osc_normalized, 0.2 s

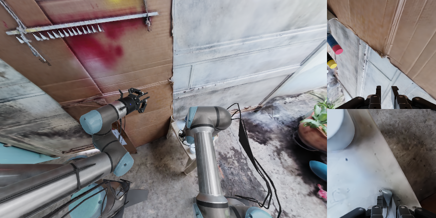R 543 -106 19, -6 8 -99, -4 100 9, 20. L 478 164 749, 82 -41 -41, 56 42 71, 20. Camera 72 -6 1214, 57 11 -81, 12 -99 -6

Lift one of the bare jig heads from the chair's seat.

[0.000, 0.000, 0.000, 0.000, 0.000, 0.000, 1.00, 0.003, -0.033, -0.053, 0.032, -0.049, -0.026, 0.54]
